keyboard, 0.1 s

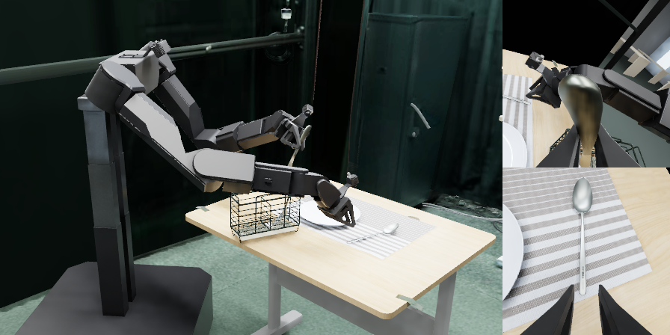R 290 733 1536, 62 77 15, 41 -16 -90, 24. L 149 543 1674, 25 20 -95, -79 -52 -32, 12. Camera 802, 0 34 94, 100 0 0

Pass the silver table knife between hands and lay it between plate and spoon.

L> d7 r16 s1 q2 l4 x12
